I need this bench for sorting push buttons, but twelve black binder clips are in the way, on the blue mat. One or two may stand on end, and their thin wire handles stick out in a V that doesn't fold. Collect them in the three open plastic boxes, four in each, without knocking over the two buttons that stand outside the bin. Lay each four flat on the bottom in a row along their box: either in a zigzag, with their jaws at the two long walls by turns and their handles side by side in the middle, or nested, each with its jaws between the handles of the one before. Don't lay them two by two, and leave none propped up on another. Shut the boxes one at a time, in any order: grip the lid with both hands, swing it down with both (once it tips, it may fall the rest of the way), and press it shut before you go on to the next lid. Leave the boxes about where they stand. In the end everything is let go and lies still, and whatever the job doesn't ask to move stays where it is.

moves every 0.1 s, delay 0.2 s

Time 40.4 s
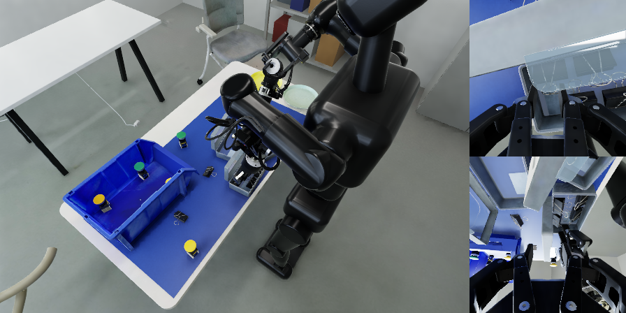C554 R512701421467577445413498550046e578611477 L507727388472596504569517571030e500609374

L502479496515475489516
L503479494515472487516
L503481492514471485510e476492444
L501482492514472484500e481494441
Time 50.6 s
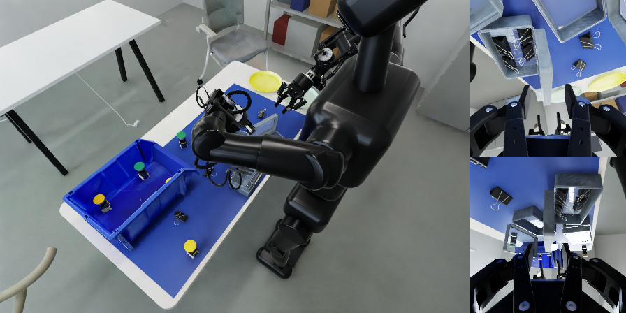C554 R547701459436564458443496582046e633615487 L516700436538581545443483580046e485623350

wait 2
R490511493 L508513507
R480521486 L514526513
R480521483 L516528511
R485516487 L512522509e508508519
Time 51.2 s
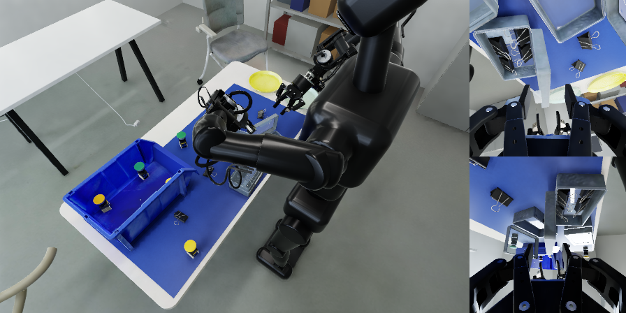C554 R545704458435564459443496582046e631616488 L518703438538581546443482580046e486623352

R491508494500500499470 L505511505499501499471e505500513
R496502497500500499470 L501503502499501500471
R498499499500500500481 L499500501500500500480
R498498499 L500501499500500500495
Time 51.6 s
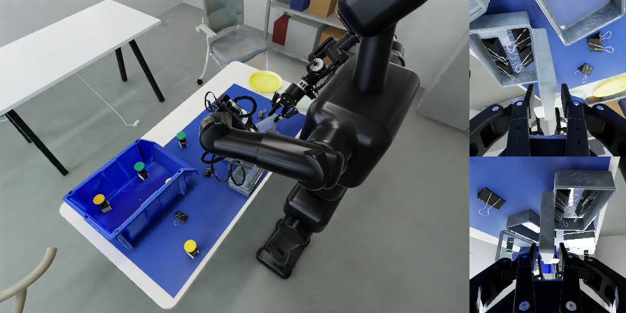C554 R540710454437565458443497582021e624621489 L521710441539580545443483581021e488627358

R498498499
R498498499
R498498499
R498499499 L500501499500500500507
R498499499
R500498497503500503500 L502500497503500502500
R502498494506500505500 L503500495506500505500
R506499489509500507500 L508501490509500507500
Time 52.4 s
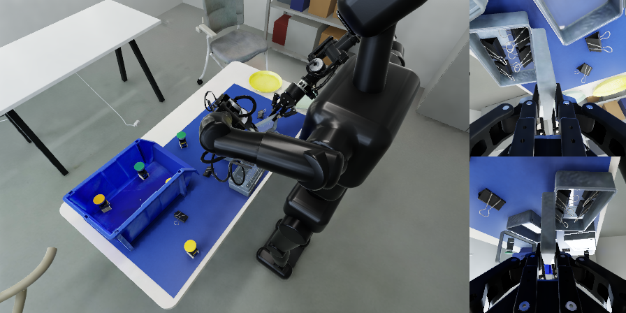C554 R540710454436565459443495582020e624621489 L521710441538580546443481580020e488627358

R508500487512499509500 L509501488512500508500
R510501484513499510500 L511502485514501509500
R511502483513500511500 L512503484515501509500
R511504483513500511500 L512504484515500509500
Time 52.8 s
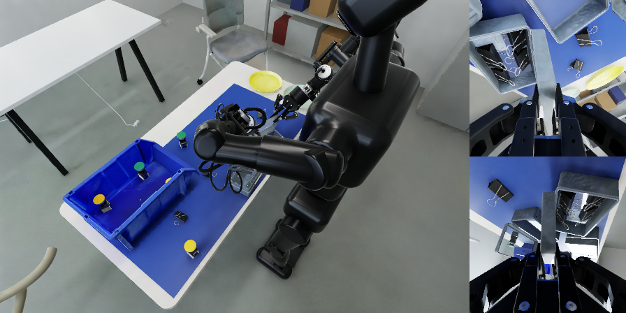C554 R541710452429563470444475579020e627623489 L523710439528576558447462576020e486628352

R511506483514500510500 L512506484514500509500
R511507484514500509500 L512507485514500510500
R511508483513499510500 L512508485514500510500
R510509484513499510500e515537488 L511509486514501509500
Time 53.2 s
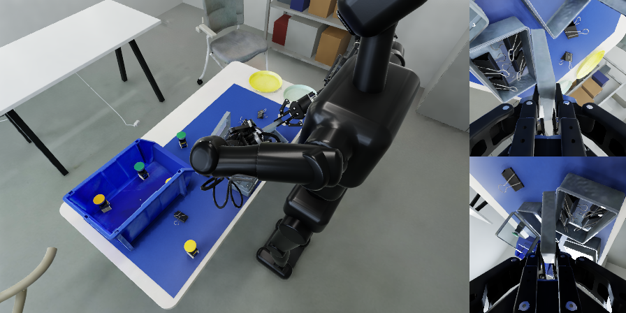C554 R545711447419556484451449571020e628630488 L526711434517564575455438564020e485634345

R510511486513500509500e531540480 L511510487513501508500
R508507492506501504515 L508507493507500504515
R505505496500501500515 L506504497501500500515e503510495
R501501500500500500510 L500500500500500500510e501504496
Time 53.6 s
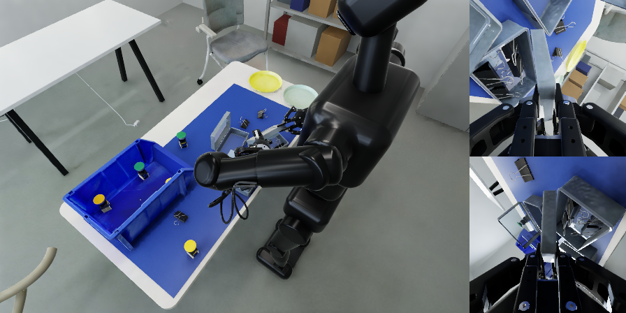C554 R548713442412547493458430558022e633642484 L529714430510550586465421551022e487643341

L498501499
L498501499
hold
hold
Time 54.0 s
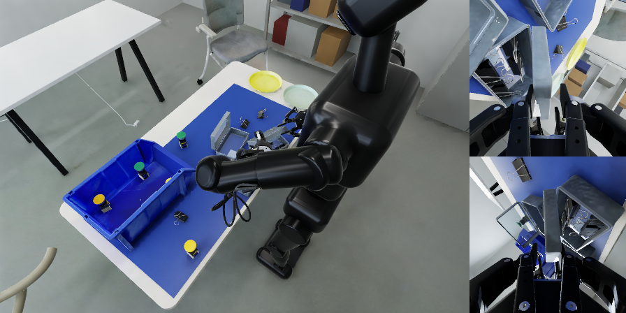C554 R548714441412546493459430559034e635643483 L530714429510550586465421550034e487645340

R512495501 L498495490
R523489502 L497489481
R527488502 L496488478
R525489503 L495488480e497494473
R508499495493501493467 L508505494491498496467e501505493
R492510487485502486467 L520524505480495491467
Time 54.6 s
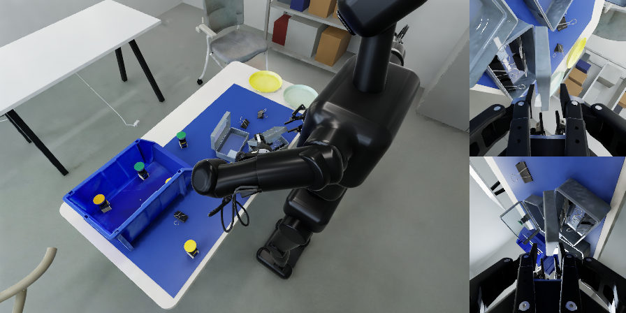C554 R556710442412546493459430558034e640639482 L530710423511550586465421550034e486643336

R482512483481502484480e494506501 L524525510481497491479
R481516483479502483500e490510502 L516524507485498493500
R488518489483502485500 L505514504492498497500
R491517495488501488500 L503502503
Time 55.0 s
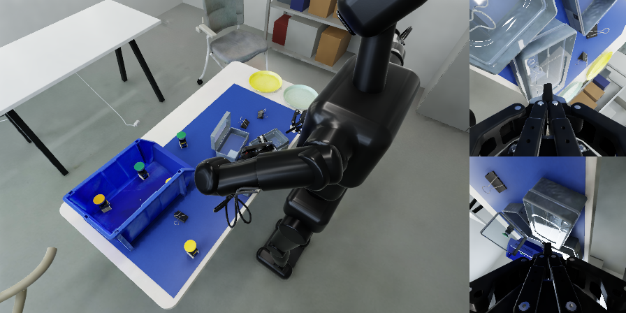C554 R555716437423562483448455573000e640638482 L535719422512568572454439565000e487645339

R496516499494501493500 L502504502
R496512501 L501510501e501500508
R499510500 L501511500e501499509
R501509499 L501507501
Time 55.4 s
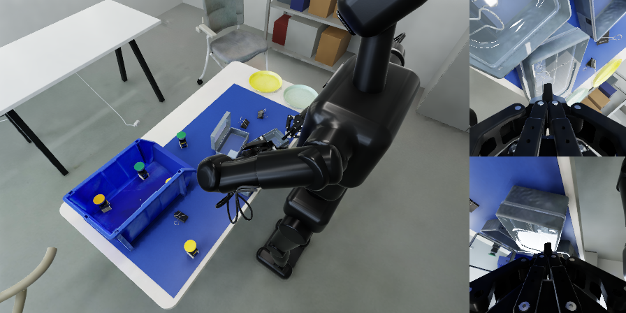C554 R552722435432569475445474579000e636641483 L535723423512571569453443567000e488647342

R501506498 L501505502
R502506499 L501506500
R503506500 L501505498
R504506500 L500505497
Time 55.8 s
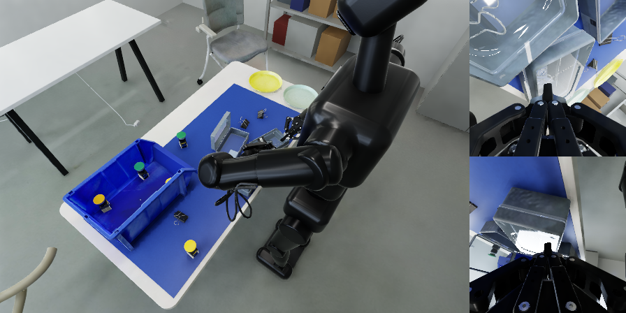C554 R551724435431568475445473579000e635643483 L536724424512570570453442566000e489647344

R504505500 L500505496
R505505500 L500505496
R505505501 L500505496
R505505501 L501505497
R505505500 L501505497
R505505500 L500505496
R502488508498504495538 L492490486496499501538
R500470515495507492538 L485475477494498501538
R478465529492514490529 L468470470491496504529
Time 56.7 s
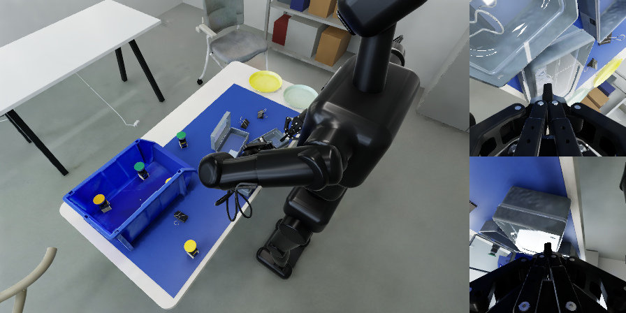C554 R551724435432569475446475580005e635642483 L535724423512571569453443567004e488645343

R459472540491519487510 L456473467488494506510
R448481544491522487500 L448481464487492507500e491448481
R445489544490525486500 L447486464487492507500e495450484
R446497544491527486500 L446493463486492509500
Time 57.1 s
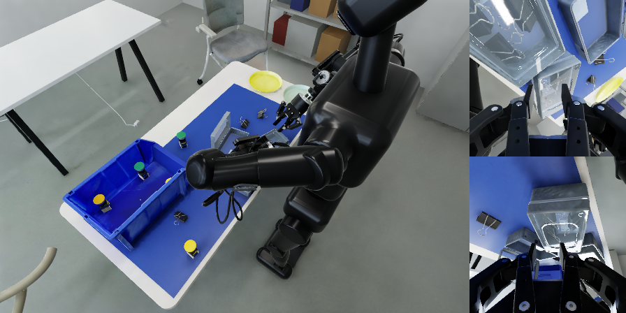C554 R543715448442579481464496593038e631636486 L523715410504582558451452572038e483632335

R445500543492527487500e440502501 L447496462485491509500
R450509538493524489500e439493499 L448498461485490509500
R455514538497521491500 L447497462486490510500e504469498
R467517528498516493500 L447498461486490510500e505470504
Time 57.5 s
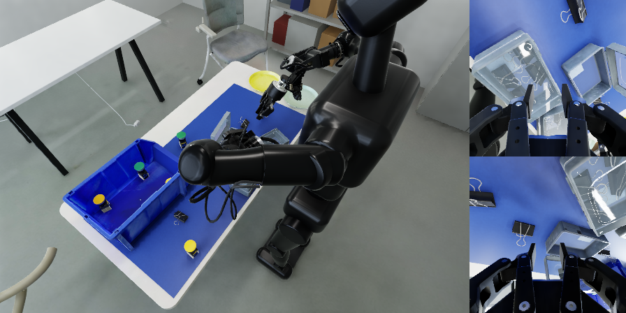C554 R521716468455589490507515599038e609640486 L500713392487592536446463576038e483614329

R475516519498512495500 L447497464486491511500
R488509509499506497500 L447499462486491511500
R496502501e489488499 L449501462486491511500
Re493485502 L450506462487491511500e503489523
